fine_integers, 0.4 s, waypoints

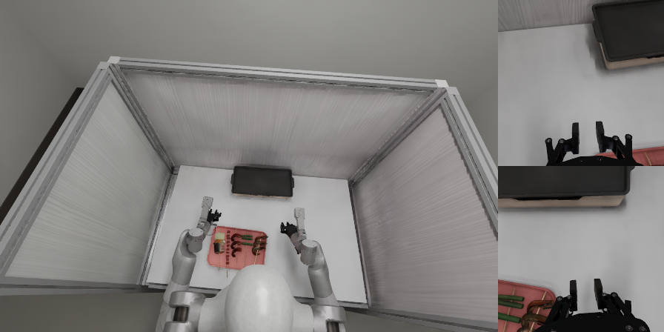R 390 -141 150, 62 25 -75, 18 -97 -17, 22. L 423 237 157, 71 -9 -70, -10 -99 3, 21. Camera 77 45 1312, 48 2 -88, 8 -100 2
39033,-14059,15050,-27381,-1599,-9872,2167,42282,23743,15714,28328,-1180,11944,2141

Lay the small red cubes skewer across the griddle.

28746,-2661,11202,-27595,-1287,-4863,2088,36547,23872,13456,29126,-541,9041,2009
